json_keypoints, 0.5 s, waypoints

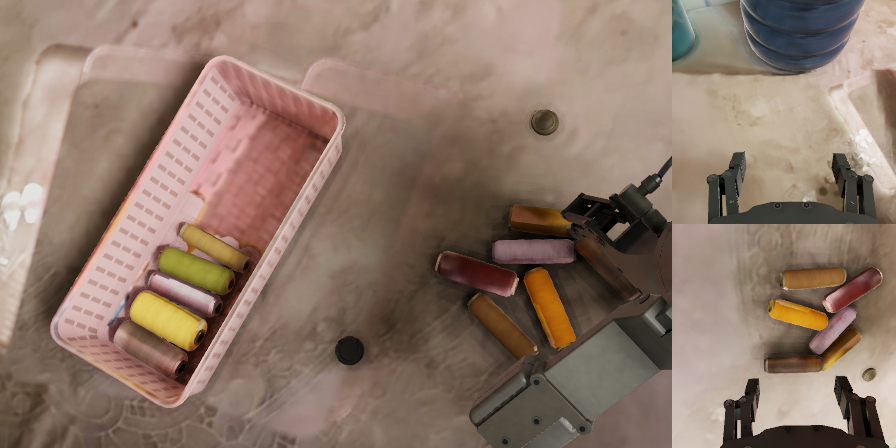R 313 -207 54, 16 22 -96, 55 79 28, 64. L 257 438 240, 74 -30 -60, -36 -93 1, 72. Camera 187 -178 692, 18 24 -95, 20 -96 -20
{"right": {"points": [294.1, -233.7, 169.4, 290.3, -239.9, 42.5, 336.2, -173.5, 65.7]}, "left": {"points": [168.2, 473.7, 311.5, 240.7, 394.8, 240.3, 274.1, 480.9, 239.0]}}

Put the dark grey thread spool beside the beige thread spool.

{"right": {"points": [298.8, -227.7, 143.5, 294.8, -234.1, 16.5, 341.0, -167.0, 39.9]}}
